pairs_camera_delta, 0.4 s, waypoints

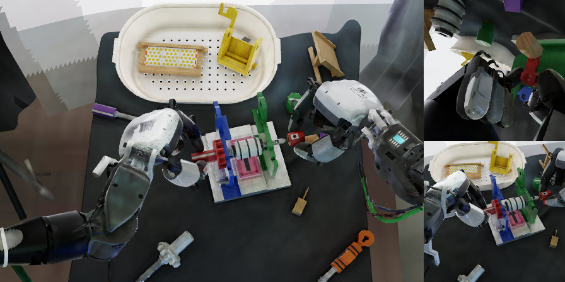R 147 -5 825, -73 39 56, 23 91 -34, 18, tips 16 96 79, 17 51 83, 20 76 14, 36 76 4, 53 77 -6. L -18 27 808, 93 -3 36, -20 -87 46, 17, tips 43 -91 60, 38 -47 63, 22 -65 6, 36 -66 -10, 51 -64 -22. Camera 843, -2 -37 -93

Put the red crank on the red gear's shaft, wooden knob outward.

R: position x=-6 y=+1 z=-1 rotation rx=+0.1 ry=+0.2 rz=+0.2 grip=-18 thumb thumb_x=+0 thumb_y=+0 thumb_z=+0 | L: position x=+0 y=+0 z=+0 rotation rx=+0.1 ry=+0.0 rz=+0.0 grip=-17 thumb thumb_x=+0 thumb_y=+0 thumb_z=+0
